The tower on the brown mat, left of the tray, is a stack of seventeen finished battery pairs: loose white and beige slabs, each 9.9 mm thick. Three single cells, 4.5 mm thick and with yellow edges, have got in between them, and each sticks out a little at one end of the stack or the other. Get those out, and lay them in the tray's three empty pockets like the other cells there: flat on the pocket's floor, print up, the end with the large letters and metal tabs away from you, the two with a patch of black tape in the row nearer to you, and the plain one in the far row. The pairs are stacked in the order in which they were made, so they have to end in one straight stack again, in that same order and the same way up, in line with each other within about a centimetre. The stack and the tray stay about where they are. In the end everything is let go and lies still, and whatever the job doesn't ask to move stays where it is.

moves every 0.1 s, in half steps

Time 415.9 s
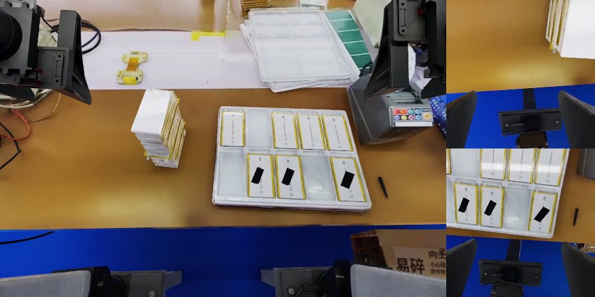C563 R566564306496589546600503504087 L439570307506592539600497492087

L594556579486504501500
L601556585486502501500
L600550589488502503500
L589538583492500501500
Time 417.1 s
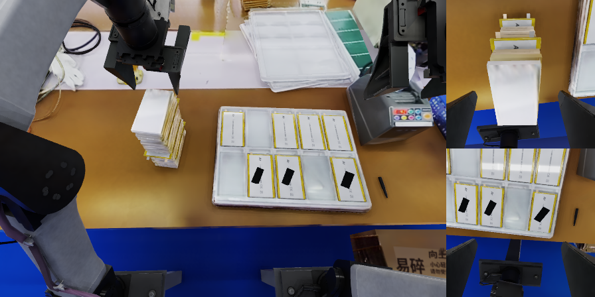C563 R566564306496589545600503504087 L466587328506598521599497486087

L503492507
L502492506
L503496503
hold
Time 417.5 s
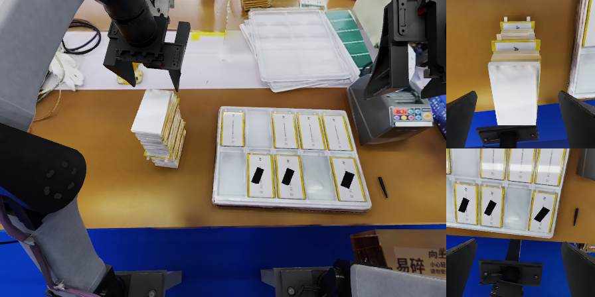C563 R566564306496589545600503504087 L466586329506597523599497486087

hold
hold
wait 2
L494510496489500500500
L489520489477498503500
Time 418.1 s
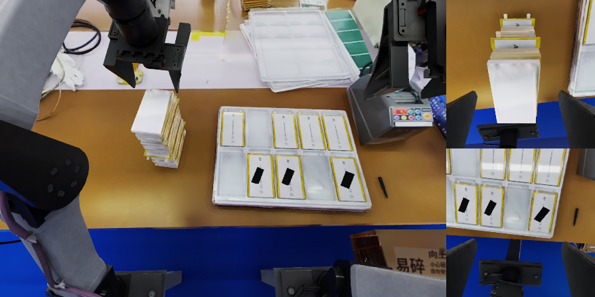C563 R566564306496589545600503504087 L466586328505598519599498486087

L488542481470498501500
L488558477470498499500
L491562467470498499500
L490568463466498501500
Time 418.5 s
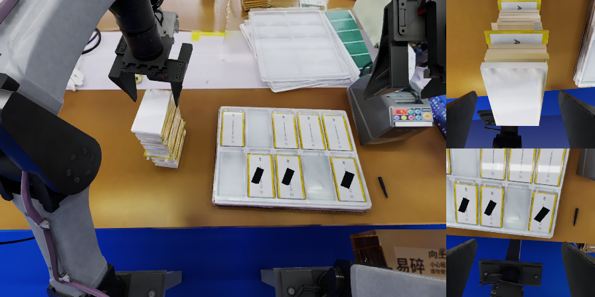C563 R566564306496589545600503504087 L465594324502600504599499487087

L496562467476498499500
L500556472484500498500
L501532480492500497500
L500504485
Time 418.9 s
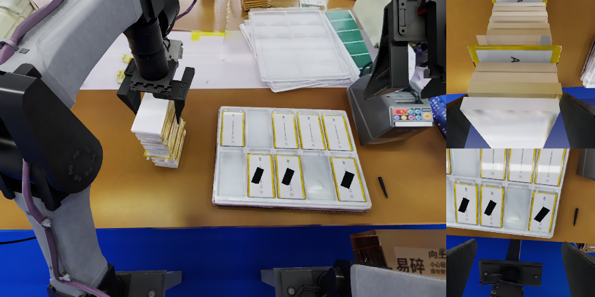C563 R566564306496589545600503504087 L465603321499600494599500487087

L501490491504500494500
L501488491504498494500
L500486489502498495500
L501482493504500494500
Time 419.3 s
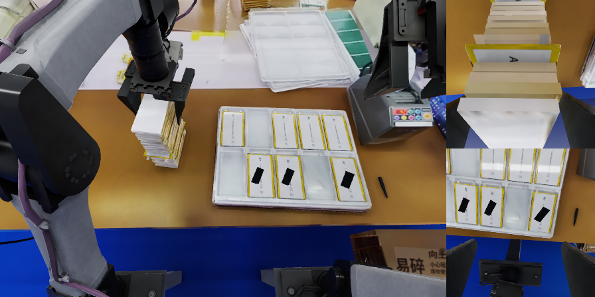C563 R566564306496589545600503504087 L465603320500600494599499487087

L502486495
L500494496
hold
L498504501
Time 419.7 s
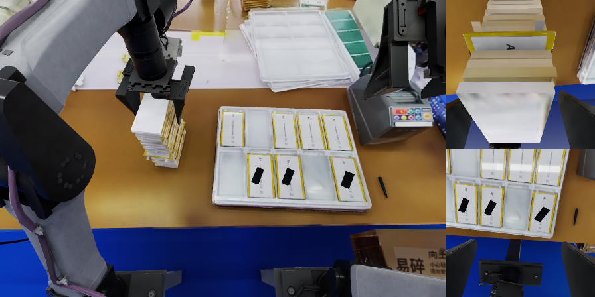C563 R566564306496589545600503504087 L465601320502600495599497487087

L497504503
L497504503
L496504501
L498502501
hold
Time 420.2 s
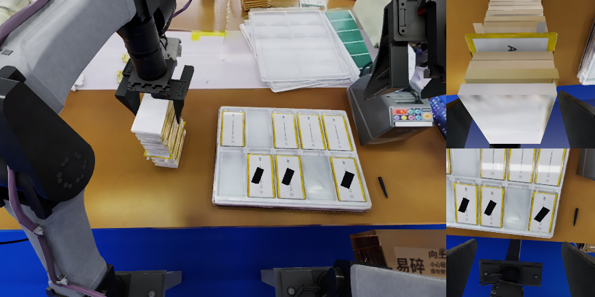C563 R566564306496589545600503504087 L465602320502600496599497488087

hold
hold
L498502501498500501460
L500502500498500501460
L500502500500500500476
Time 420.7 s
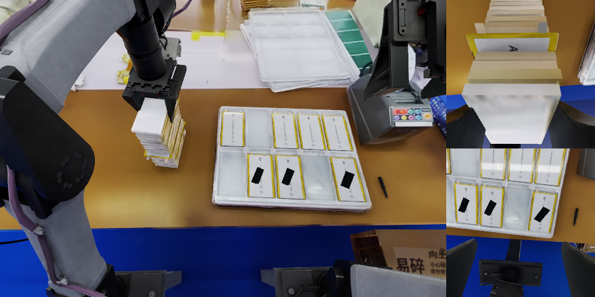C563 R566564306496589545600503504087 L465602320502600496599497488056

L501502502500500500490
L500502500498500501490
L500502500500500500490
L501502502
hold
R486504503
R474506504502500499500
R444516510506504500500 L502488499504500499490
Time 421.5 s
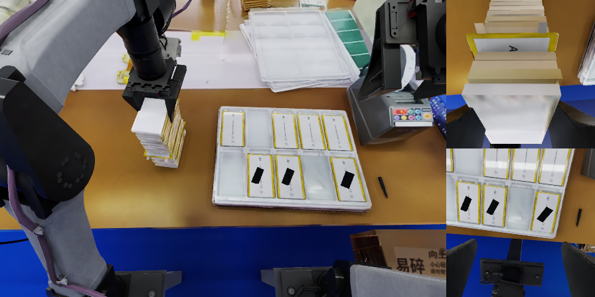C563 R563566307494589545600503506087 L465602320502600496599497488056

R417518514510508498500 L500476496508500499490
R390522511514514499500 L487458494512498497490
R379522514516520498500 L472442490517498495490
R373528516517524500500 L434444485514498497490
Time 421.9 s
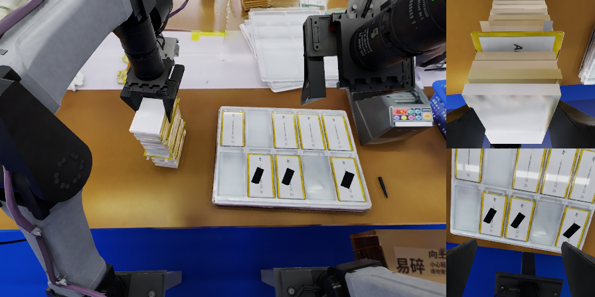C563 R541571310493587549599502511087 L463601320503600496599497489056

R375530522517528500500 L403448483512500497490
R379532525517530500500 L370460481509502501490
R377538532516532498500 L353472477503506503490
R374544535517532495500 L348486475503508503490
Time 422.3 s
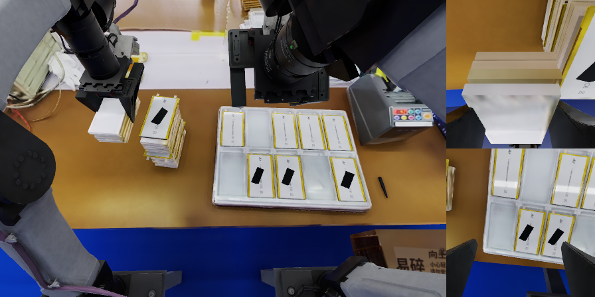C563 R517578312496584554600501506087 L441600318504600495600495493056

R373540538520530496500 L348498475503510503490
R370528541523528499500 L355516472505512502490
R366512547529528503500 L361530476506514504490
R362508549530526505500 L369544475506514504490
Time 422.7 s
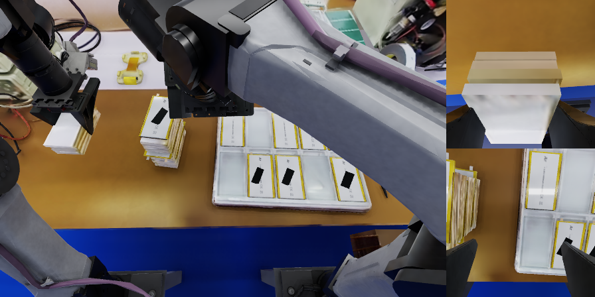C563 R493588315503581558600496500087 L416608314506600494600494494056

R360512547530524505500 L374554477506514504490
R371526543526522505500 L376564476503512503490
R383538536521518504500 L377572478501512502490
R415538530517516504500 L397578479496512501490
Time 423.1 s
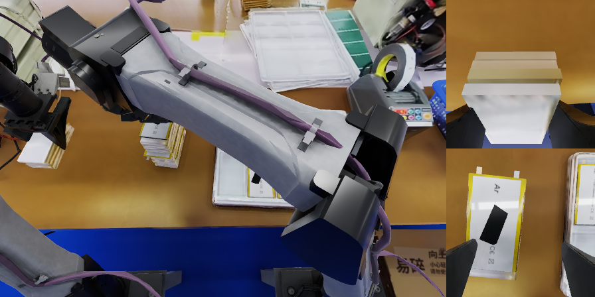C563 R471597320506577564600497495087 L395620311505600497600495493056

R439534524515512505500 L417578481496512501490
R469522519513510506500 L454568488496510501490
R481514518513508506500 L481562495499508503490
R493504514512508502500 L495548498499506503490
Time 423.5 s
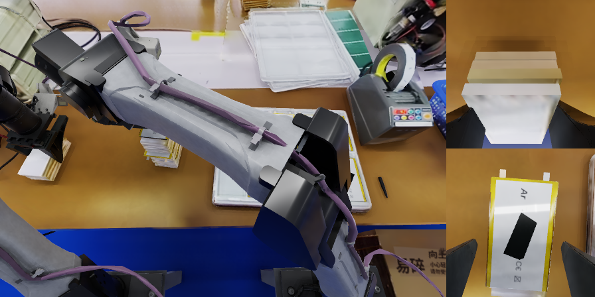C563 R465602322505575566600500492087 L387634309506600496599494490056

R501506508508506499500 L499536496
R500502506508506499500 L499516498
R500502506507506497500
R500498506508504499500
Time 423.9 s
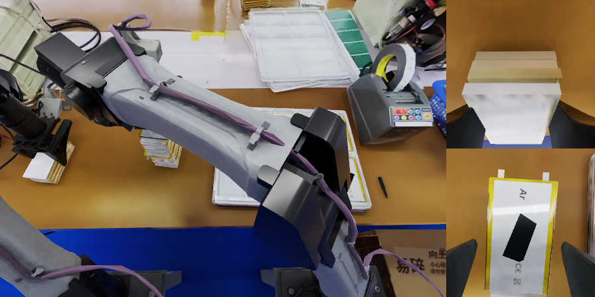C563 R465603322506575566600500491087 L387637308506600496599494490056

R500498506508504499500
R500500504506504498500 L497504499
hold
hold
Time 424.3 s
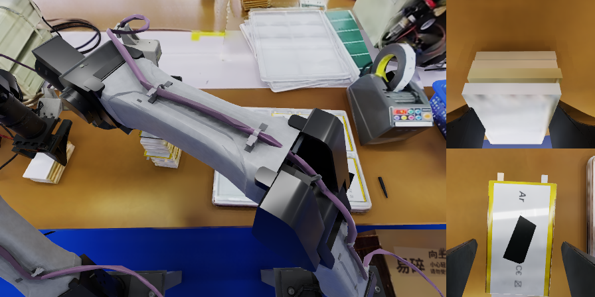C563 R465603322508573568599499490087 L387637308506600496599494490056

hold
hold
hold
R498496501
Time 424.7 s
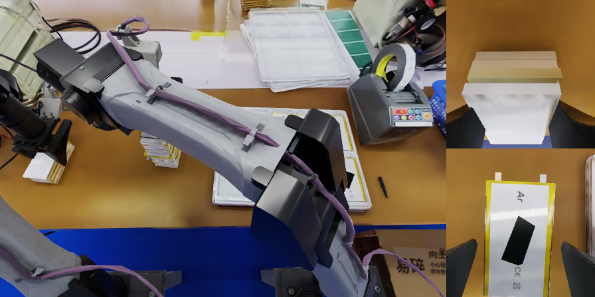C563 R465603322509573568599498489087 L387637308506600496599494490056

R496494501
R498494501
R498496501
hold
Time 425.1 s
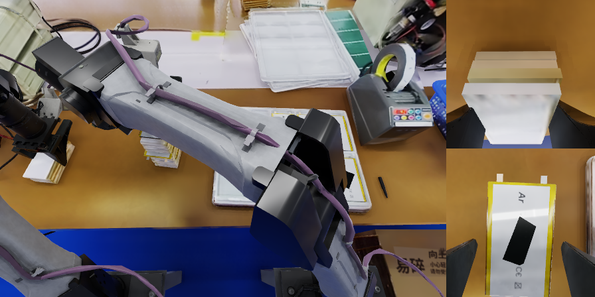C563 R465603323508573568599499489087 L387637308506600496599494490056

hold
R500498500499500503460 L499504498499502503532
R500498500499500503460 L499504498499502503532
R500498500498500501476 L501500497498502501522
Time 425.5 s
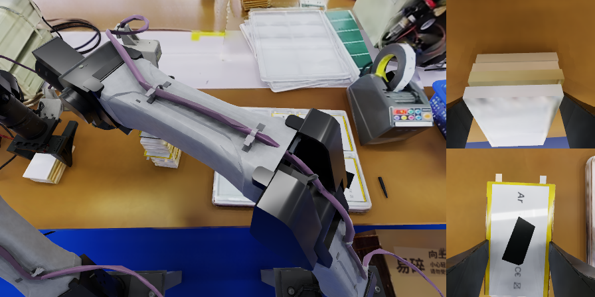C563 R465603323508573568599499489059 L387637308505600496599495489086

R500498500498500501487
R498498501501500502487
R498500501501500502487
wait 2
L500486500
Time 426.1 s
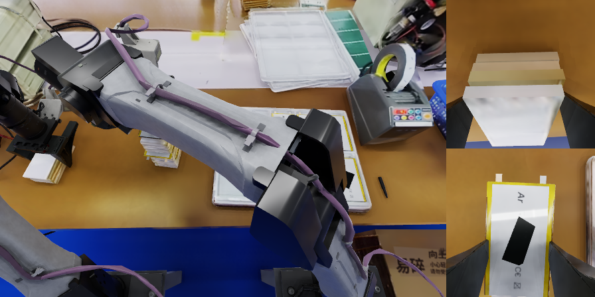C563 R465603322508573568599499489059 L387637308505600496599495489087

L499472503
R502488499501500502490 L498434505
R504476499502500506490 L493398514506500504500
R510452494506500509490 L511382532511500506500
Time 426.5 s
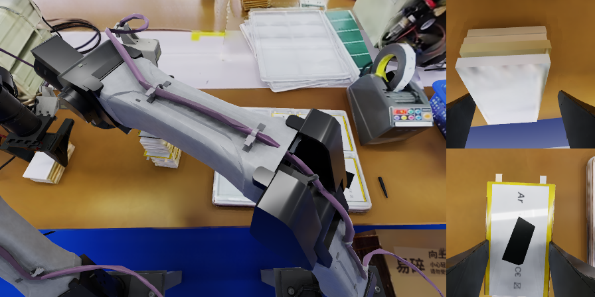C563 R464602323508573568599499489059 L388630306508599490599491489087

R517428489508498514490 L533378545516500509500
R550430474507498512490 L576392560520500507500
R582436463505498507490 L607408569521498504500
R619462442501494497490 L630418571520494501500
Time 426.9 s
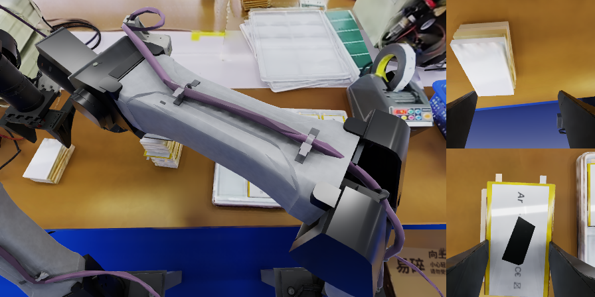C563 R472597318504572570599504490059 L400616314504600495599495484087

R639486432498492494490 L638422570519490499500
R646524429496492491490 L640422571521488498500
R639550432497492493490 L640420571523486497500
R620584439497492493490 L643424566522486496500
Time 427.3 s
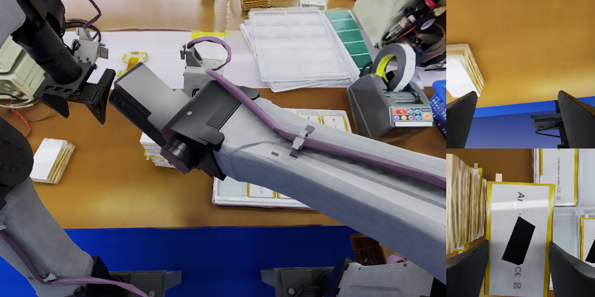C563 R493602307503572569600503492059 L423605325502600502598498482087

R607608444497492493490 L646432558519484494500
R580604457497494493490 L654456540512484493500
R563592464495494493490 L657478528506486493500
R538564481499496496490 L646498510500486494500
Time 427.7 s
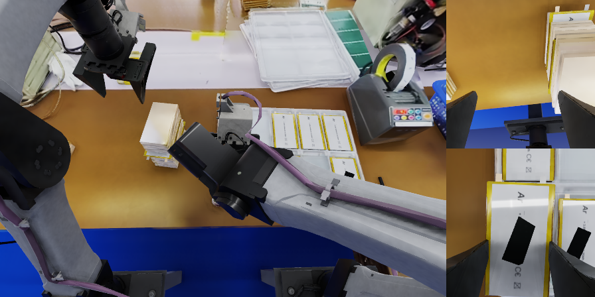C563 R505620300503573568600501495059 L449596330504599509598498482087

R526546490 L631504504500486496500
R516520496 L592504500501484497500
R514508497 L561504502499486498500
R512502497 L528502506500486500500
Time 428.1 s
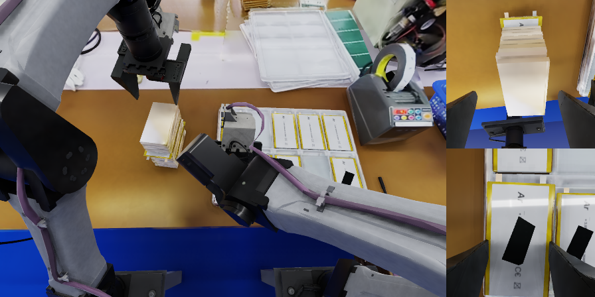C563 R506624299503573569600501495059 L464596329505599509599496484087

R512502497 L510504509500490500500
R512502497 L503504507501492502500
R508500499 L503504507
R504494500 L502504506
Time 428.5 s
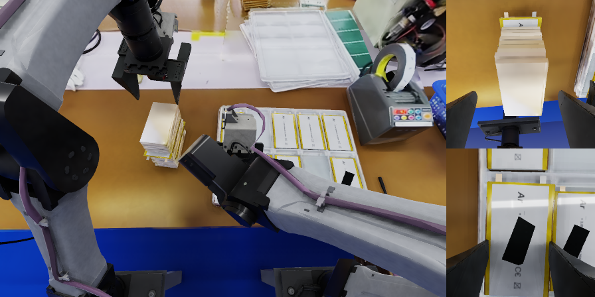C563 R508625299504573568600499495059 L465596329504599509599497487087

R500494500 L504504505
L504504505
L504502505
hold
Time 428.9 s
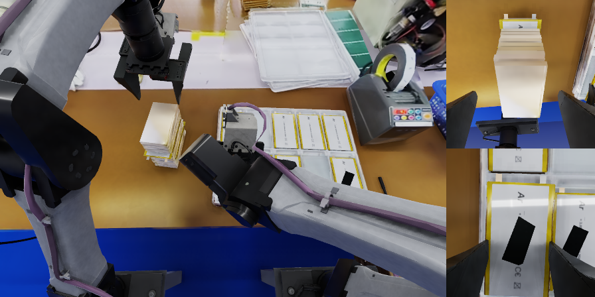C563 R508624299503573569600500496059 L465597330504600509599497488087

hold
hold
hold
R494510496500496500490 L499508492494500500500
R489518494500494500490 L499518486487500501500
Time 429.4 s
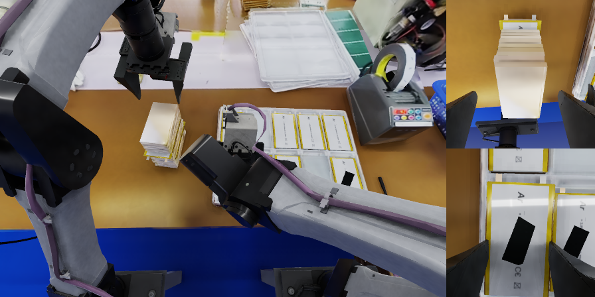C563 R507625299502572569600501496059 L465597329503600508599497488087

R491516493 L499536477479500502500
R494512496 L499550470475500501500
R494510496 L497560467480500499500
R494510496 L499568464485500500500
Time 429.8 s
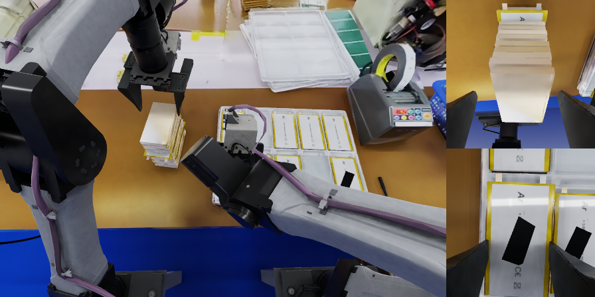C563 R507625299502572569600501496059 L464605326501600497599499489087

R494510496 L499562466490500497500
R494510496 L499542466
R496510495 L501518471505500496500
R499508496 L502506473507500495500
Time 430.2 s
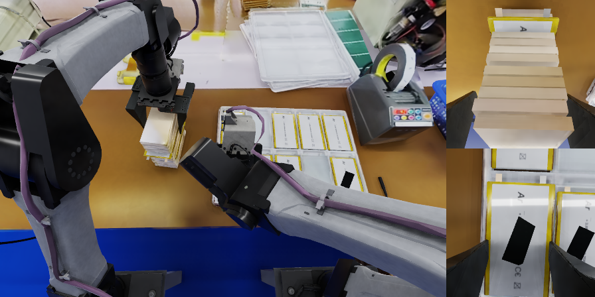C563 R507626299501572569600500497059 L464617322500600493599499489087

R499506498 L503494481507500495500
L503488486504500494500
L503484490504500494500
L503482492505500496500
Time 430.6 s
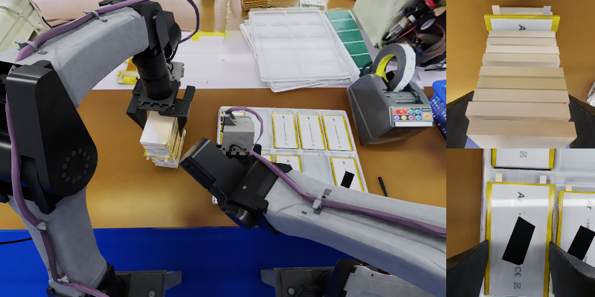C563 R507626299502573569600500498059 L464618321500600493599499489087

L503482492505500496500
L503482492505500496500
L501484493505500496500
L503492497
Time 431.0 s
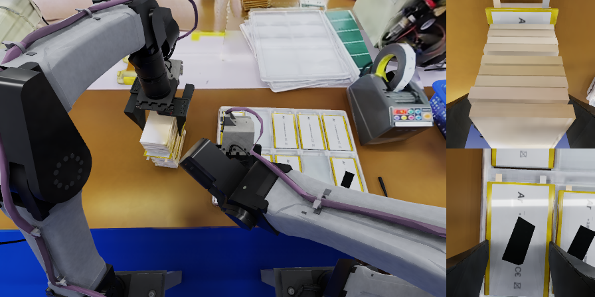C563 R507626299502573569600500498059 L464615320501600495599499489087

L503498497
hold
hold
hold
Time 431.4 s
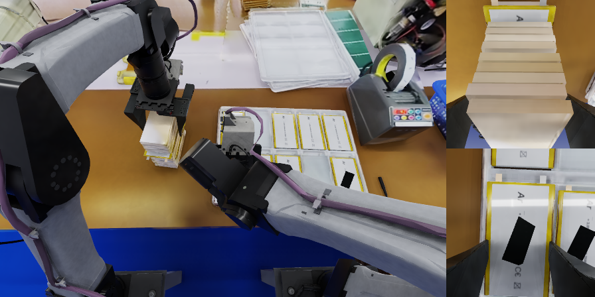C563 R507626299502573569600500498059 L464615320502600495599498489087

hold
R500500500500500500517 L500502500500500500460
R500500500500500500517 L498502501500500500460
R500500500500500500513 L500500500500500500476
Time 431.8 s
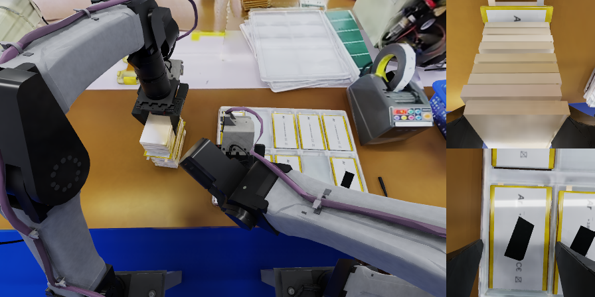C563 R507626299502573569600500498074 L464615320503600495599497489056

L498500501500500500490
L496500501501500502490
L496500501501500502490
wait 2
R498488501501500504500
R496474501505500507500
R497444503505500507500 L498488501504500500490
R495412504506498509500 L498476501508500499490
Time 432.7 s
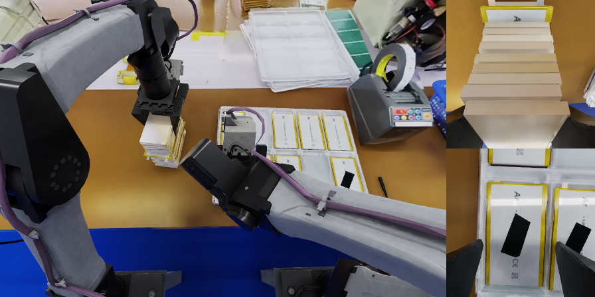C563 R508625297503573568600498498074 L464615320503600495599497489056

R484404513502484506512 L487456501514500497490
R469406525500472504512 L477438503518498497490
R463432526486444493507 L448440499516500496490
R462452524475420482500 L418446500512500497490
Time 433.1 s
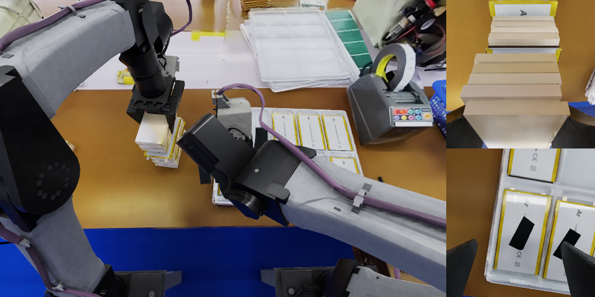C563 R505614300494576565599496514086 L461612320504600499599496490056

R451460524468396474500 L378460497506500500490
R445472518463378467500 L357472493500504500490
R438472518461368468500 L348484485496508501490
R436468519461364472500 L348492485496510501490
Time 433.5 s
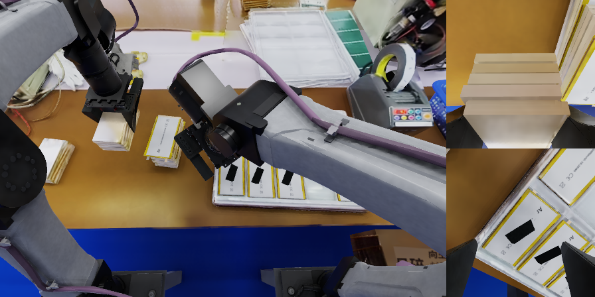C563 R500611303484592536575488565086 L437612319504600497600496495056

R432466523467362477500 L364528488498512501490
R429466526472360479500 L377562489498514501490
R430470530482358477500 L405590488496514500490
R432474534493358477500 L425600489494512500490
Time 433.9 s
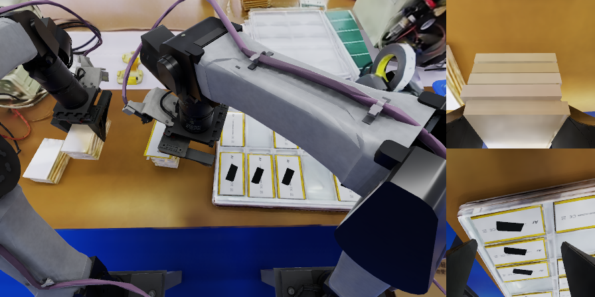C563 R493608308489599506516496599086 L418622317504600498600496493056

R432476536504358477500 L458592491493510499490
R433478537512358476500 L480578493494510500490
R439480542520360475500 L491554495496508500490
R447480545523362471500 L495538498
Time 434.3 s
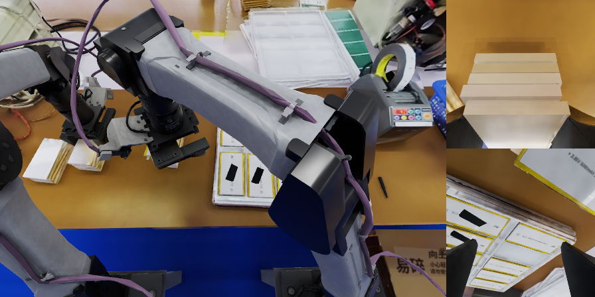C563 R482606312500600504448496585086 L415635316504600496599496490056

R451484545524368469500 L496520500
R451486545524374469500 L494510502
R439508537518394475500 L494504502
R426526532515410483500 L494502502
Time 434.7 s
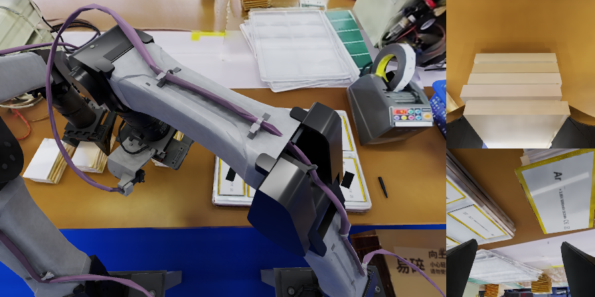C563 R473607316507598517409500540086 L415637316504600495599495490056

R427540527509434490500 L494502502
R440546517504452494500 L494502502
R462538513503470497500 L494502502
R480530510502484499500 L495498504
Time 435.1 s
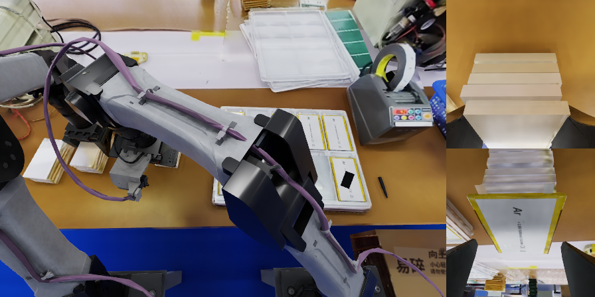C563 R464615319504598521402500517086 L415637316504600495599495489056

R499520503499492496500 L496498506
R504516499498496494500 L494498507
R504510499 L494498507
R504510500 L496498506
